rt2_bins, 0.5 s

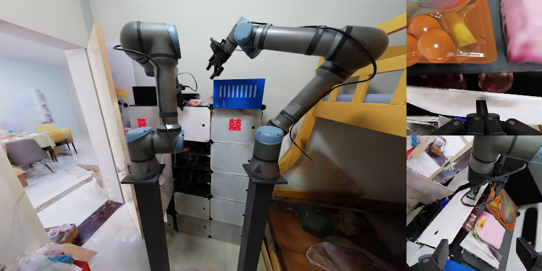R 356 -33 526, 48 57 -67, 67 26 70, 88. L 501 182 286, 62 -12 -78, -20 -98 0, 0. Camera -562 6 387, 95 0 -30, 0 -100 0

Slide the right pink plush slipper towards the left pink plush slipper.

0 128 128 128 128 128 128 1 131 126 128 128 126 128 255
